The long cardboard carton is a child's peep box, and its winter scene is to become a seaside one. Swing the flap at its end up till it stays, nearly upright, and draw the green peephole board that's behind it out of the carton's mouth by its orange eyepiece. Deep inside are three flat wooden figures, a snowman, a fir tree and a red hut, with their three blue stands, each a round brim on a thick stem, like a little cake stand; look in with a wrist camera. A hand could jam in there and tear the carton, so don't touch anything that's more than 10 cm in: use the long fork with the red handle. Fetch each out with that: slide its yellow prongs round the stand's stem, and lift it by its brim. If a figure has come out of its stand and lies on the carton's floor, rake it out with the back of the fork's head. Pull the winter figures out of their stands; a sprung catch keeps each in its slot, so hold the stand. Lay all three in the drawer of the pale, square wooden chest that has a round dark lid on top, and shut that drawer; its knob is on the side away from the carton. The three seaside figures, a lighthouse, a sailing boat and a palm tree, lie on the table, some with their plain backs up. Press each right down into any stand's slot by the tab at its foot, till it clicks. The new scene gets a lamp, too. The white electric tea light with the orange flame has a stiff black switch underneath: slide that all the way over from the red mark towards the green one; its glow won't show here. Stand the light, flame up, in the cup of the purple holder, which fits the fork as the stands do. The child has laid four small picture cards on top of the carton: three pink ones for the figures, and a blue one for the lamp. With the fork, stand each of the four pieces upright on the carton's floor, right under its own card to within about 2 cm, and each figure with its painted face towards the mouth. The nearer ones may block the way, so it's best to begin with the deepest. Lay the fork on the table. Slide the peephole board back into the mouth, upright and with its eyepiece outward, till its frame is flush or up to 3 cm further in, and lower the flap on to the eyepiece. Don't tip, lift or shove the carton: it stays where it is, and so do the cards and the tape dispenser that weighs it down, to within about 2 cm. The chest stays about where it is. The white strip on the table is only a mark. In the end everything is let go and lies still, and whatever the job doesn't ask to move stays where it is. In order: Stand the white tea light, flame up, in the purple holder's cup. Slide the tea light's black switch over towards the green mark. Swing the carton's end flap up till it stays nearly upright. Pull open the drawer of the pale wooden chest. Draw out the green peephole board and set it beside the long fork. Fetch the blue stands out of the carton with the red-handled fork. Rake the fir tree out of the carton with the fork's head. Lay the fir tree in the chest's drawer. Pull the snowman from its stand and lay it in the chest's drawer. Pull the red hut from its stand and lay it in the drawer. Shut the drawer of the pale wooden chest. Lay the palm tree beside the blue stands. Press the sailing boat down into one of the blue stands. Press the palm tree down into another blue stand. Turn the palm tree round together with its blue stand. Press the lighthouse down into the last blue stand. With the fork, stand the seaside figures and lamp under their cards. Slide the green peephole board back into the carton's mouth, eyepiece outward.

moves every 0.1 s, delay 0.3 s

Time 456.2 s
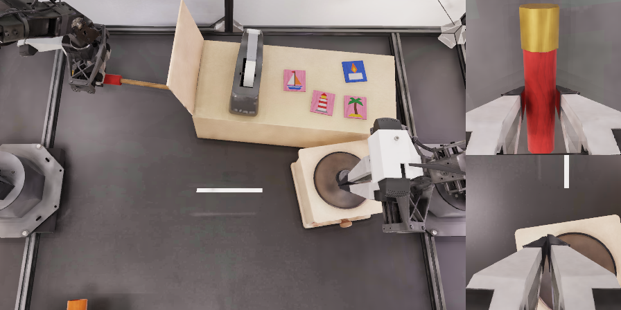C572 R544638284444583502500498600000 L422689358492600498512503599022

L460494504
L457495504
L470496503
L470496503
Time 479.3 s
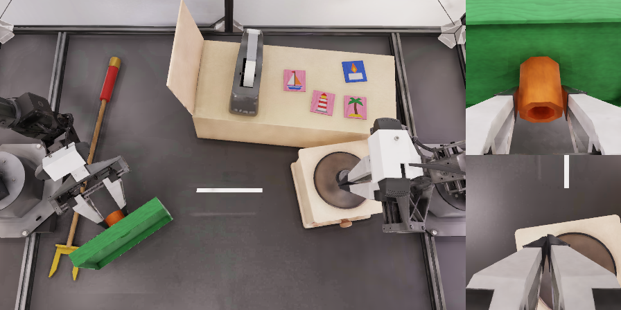C572 R544638284444583502500498600000 L446675274555534423419499441032

L507499546499484498490
L505499546499484498490
L504498545499484497490
L504498546499484497490
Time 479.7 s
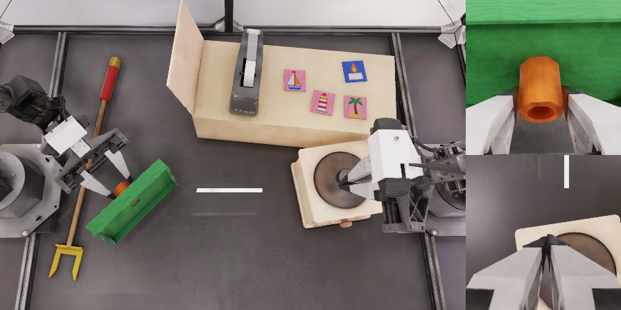C572 R544638284444583502500498600000 L449675289569533435432498427032

L503497546499484496490
L503497548500483496490
L502498547500484496490
L502498547500484496490
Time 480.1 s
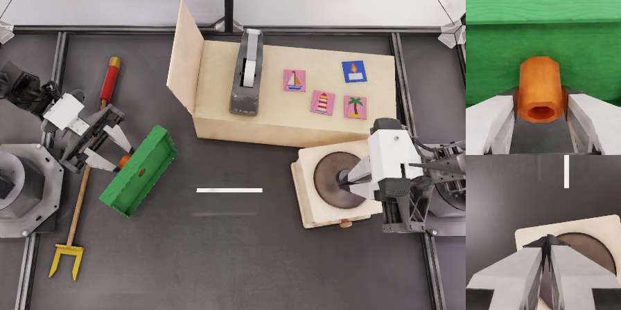C572 R544638284444583502500498600000 L450675304580530448446499416032

L502499548499484496490
L502499547500485496490
L503500548500485496490
L503502548500485496490
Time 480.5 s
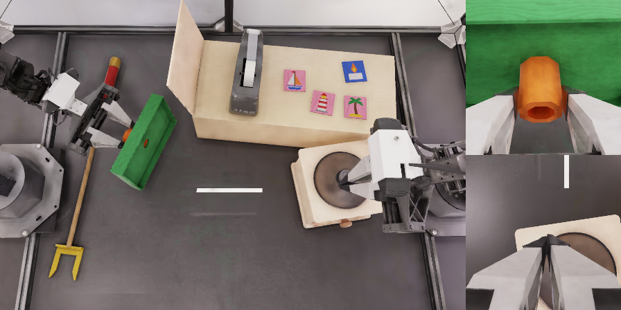C572 R544638284444583502500498600000 L451676319589527464462500407032

L503502548500485496490
L505504547500486496490
L507505547500486496490
L507506544499487497490
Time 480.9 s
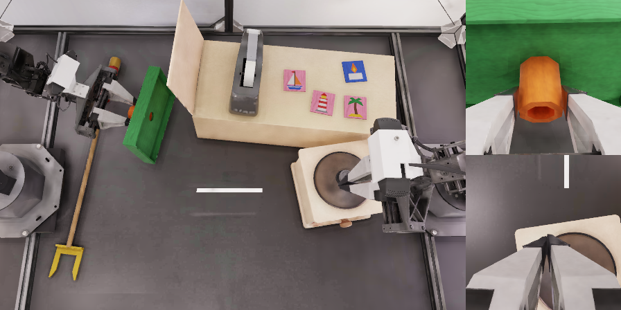C572 R544638284444583502500498600000 L452677333595523479478501402032

L505502531500491498490
L510502522500494498490
L514503517500496498490
L517504513500497499490
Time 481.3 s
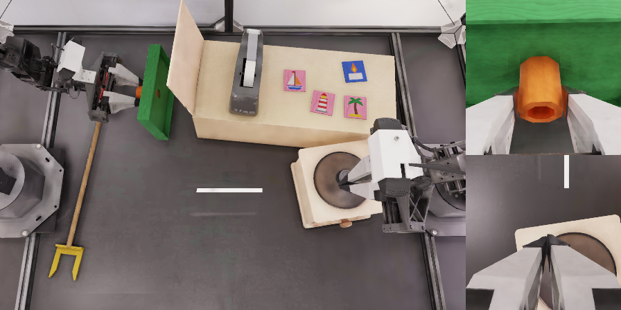C572 R544638284444583502500498600000 L454680347598521492492501400032

L514502510
L512500507
L511498505
L511498504
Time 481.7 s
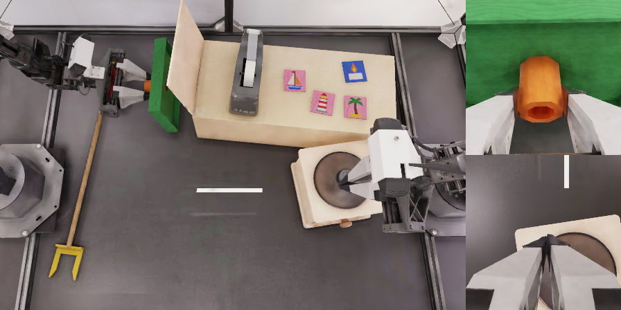C572 R544638284444583502500498600000 L458683351598520497497500400032

L511497504
L510497504
L510497504
L508497503
